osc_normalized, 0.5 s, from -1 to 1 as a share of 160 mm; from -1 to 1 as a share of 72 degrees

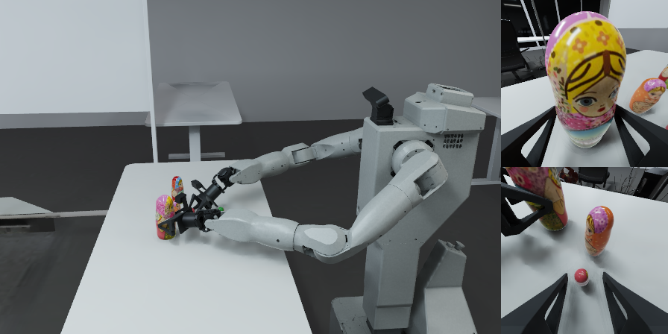R 823 -121 26, 71 41 -58, 49 -87 0, 57. L 914 36 69, 84 -49 -23, -50 -87 0, 89. Base. Camera 737 1763 911, -8 -94 -34, -100 8 0

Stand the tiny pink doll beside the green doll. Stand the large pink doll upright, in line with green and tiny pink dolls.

[0.030, 0.036, -0.017, -0.005, -0.005, 0.000, 0.80, 0.057, -0.016, -0.013, 0.000, 0.000, 0.008, -0.37, 0.000, 0.000, 0.000]
